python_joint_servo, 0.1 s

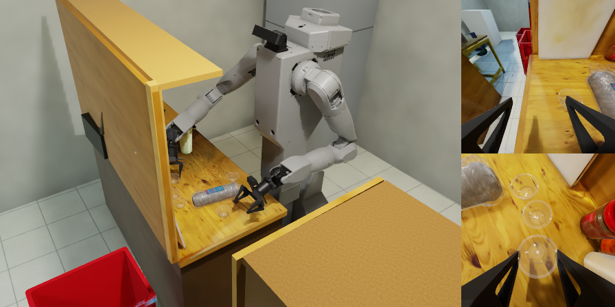R joints -21 -42 37 96 -6 -46 48, 576 -157 60, 25 47 -85, 88 -47 0, 62. L joints -31 4 3 -125 4 26 1, 442 248 104, 92 -1 -38, -1 -100 0, 90. Camera 1227 1330 1292, -46 -69 -56, -83 56 0
right.servo_j([-0.370, -0.734, 0.645, 1.675, -0.110, -0.802, 0.838])
right.gripper.move(0.062)
left.servo_j([-0.547, 0.064, 0.050, -2.177, 0.074, 0.457, 0.021])
left.gripper.move(0.090)

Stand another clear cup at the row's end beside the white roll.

right.servo_j([-0.404, -0.699, 0.650, 1.611, -0.101, -0.790, 0.832])
right.gripper.move(0.057)
left.gripper.move(0.089)
